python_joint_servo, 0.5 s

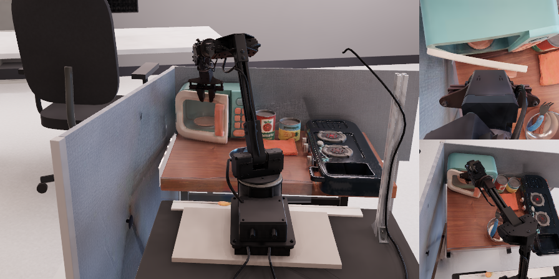R joints 20 29 -22 -10 64 32, 441 129 149, 33 -6 -94, -18 -98 0, 17. Camera -999 53 566, 93 4 -36, 5 -100 0
arm.servo_j([0.347, 0.510, -0.379, -0.181, 1.115, 0.556])
arm.gripper.move(0.017)

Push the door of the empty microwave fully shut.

arm.servo_j([0.271, 0.634, -0.580, -0.095, 1.143, 0.303])
arm.gripper.move(0.016)
